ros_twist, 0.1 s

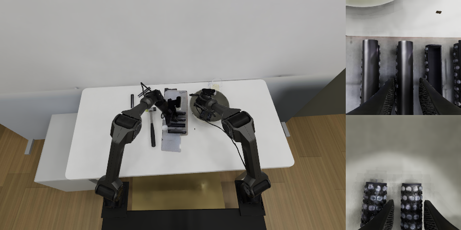R 457 -191 24, 31 -36 -88, -36 -90 24, 29. L 397 14 32, -10 -49 -87, -99 7 8, 29. Camera -131 38 1007, 49 -1 -87, -3 -100 -1

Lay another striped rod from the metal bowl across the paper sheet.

right_twist: {linear: {x: -0.001, y: -0.003, z: 0.004}, angular: {x: 0.00, y: 0.00, z: 0.00}}
right_gripper: {position: 0.028}
left_twist: {linear: {x: 0.000, y: 0.000, z: 0.000}, angular: {x: 0.00, y: 0.00, z: 0.00}}
left_gripper: {position: 0.029}
